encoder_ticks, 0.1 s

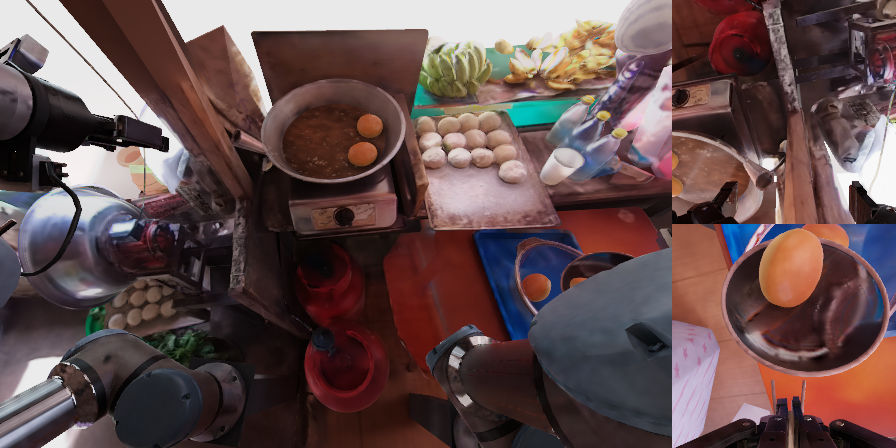R joints 37 -94 122 -127 -108 39, 313 -637 176, -16 -32 -94, 99 -7 -15, 5. L joints 71 -127 112 -103 -82 -16, 373 355 427, 50 -3 -87, 1 100 -3, 88. Camera 85 -12 759, 46 10 -88, 11 -99 -5
2468,975,3436,606,820,2488,5,2858,606,3318,876,1112,1862,88

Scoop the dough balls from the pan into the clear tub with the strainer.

2465,975,3438,609,815,2492,0,2858,606,3318,876,1112,1862,88
